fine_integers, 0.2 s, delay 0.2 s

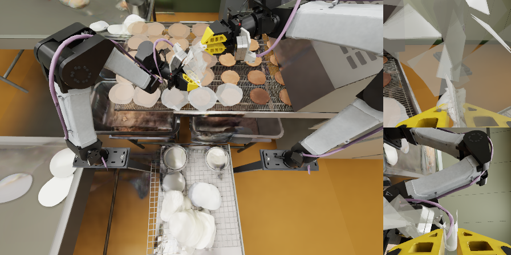R 274 -22 660, -39 92 -9, 6 12 99, 8. L 241 1 529, -49 -87 3, -85 48 20, 8. Camera -78 11 926, 36 1 -93, 1 -100 0
27360,-2228,65980,3094,-20740,-18608,831,24127,124,52935,9387,-12768,6783,827

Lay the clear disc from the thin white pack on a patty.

27226,-2249,65890,3289,-20674,-18694,0,23637,278,52530,9332,-12736,6533,0
